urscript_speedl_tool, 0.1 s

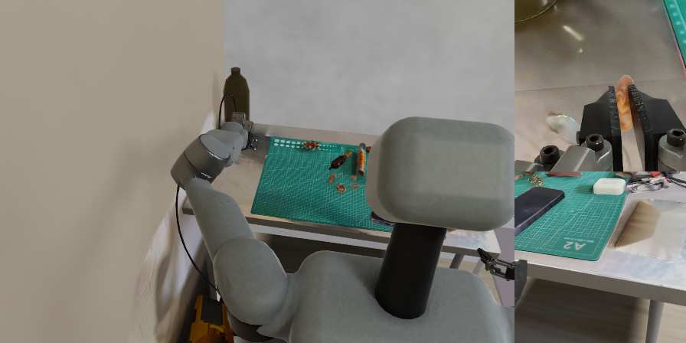R 612 784 702, -9 30 95, 100 4 8, 100. L -23 859 1270, 17 65 74, 97 0 -23, 7. Camera 908, 0 61 79, 100 0 0

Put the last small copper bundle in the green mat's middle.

speedl(in_tool([0.000, 0.000, 0.000, 0.00, 0.00, 0.00]), a=5) # right
rq_move(0) # right
speedl(in_tool([-0.022, -0.006, 0.008, 0.00, -0.02, 0.00]), a=5) # left
rq_move(255) # left
